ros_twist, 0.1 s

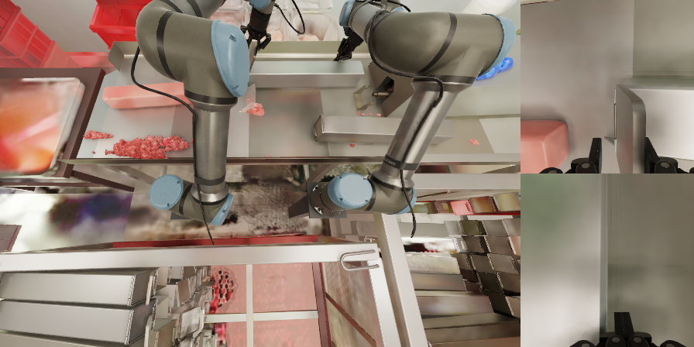R 741 -422 79, -1 37 -93, 100 2 0, 1. L 675 30 181, 0 28 -96, 2 -96 -28, 35. Camera -112 -1 768, 30 -1 -95, -1 -100 1

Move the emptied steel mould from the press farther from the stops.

right_twist: {linear: {x: 0.012, y: -0.022, z: 0.048}, angular: {x: 0.00, y: 0.00, z: 0.00}}
right_gripper: {position: 0.001}
left_twist: {linear: {x: 0.001, y: -0.012, z: 0.057}, angular: {x: 0.00, y: 0.00, z: 0.00}}
left_gripper: {position: 0.035}
